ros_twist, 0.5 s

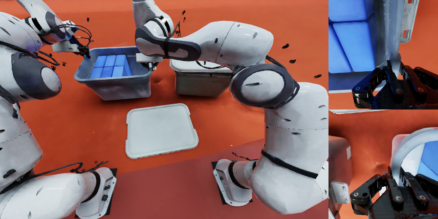R 648 74 263, 16 1 -99, -4 100 1, 22. L 815 565 260, 33 1 -95, -3 100 0, 23. Camera 67 22 694, 50 -5 -86, -6 -100 2

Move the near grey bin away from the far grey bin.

right_twist: {linear: {x: 0.000, y: 0.000, z: -0.007}, angular: {x: 0.00, y: 0.00, z: 0.00}}
right_gripper: {position: 0.000}
left_twist: {linear: {x: 0.001, y: 0.000, z: -0.005}, angular: {x: 0.00, y: 0.00, z: 0.00}}
left_gripper: {position: 0.000}
